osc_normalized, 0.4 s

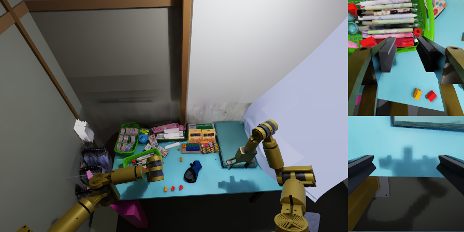R 436 -451 151, 3 1 -100, 2 -100 -1, 91. L 503 54 123, 39 8 -92, 22 -98 1, 33. Camera -41 -56 1217, 65 -2 -76, -5 -100 -1

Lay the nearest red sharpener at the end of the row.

[0.000, 0.000, 0.000, 0.000, 0.000, 0.000, -1.00, 0.044, 0.480, 0.052, 0.034, -0.012, 0.559, 0.27]
